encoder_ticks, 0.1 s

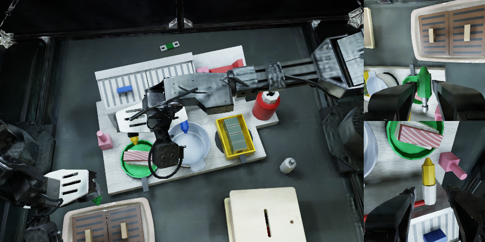R joints 1 28 -22 -7 59 -100, 8 116 152, 9 40 -91, -28 89 36, 38. L joints -41 -21 39 18 56 37, -142 211 167, 0 -39 -92, -5 92 -39, 21. Camera -283 18 805, 42 0 -91, -5 -100 -2
2058,2372,1799,1970,2717,906,38,1581,1809,2487,2253,2682,2470,21

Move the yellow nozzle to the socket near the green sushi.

2056,2377,1798,1975,2713,897,38,1580,1824,2495,2255,2681,2469,0
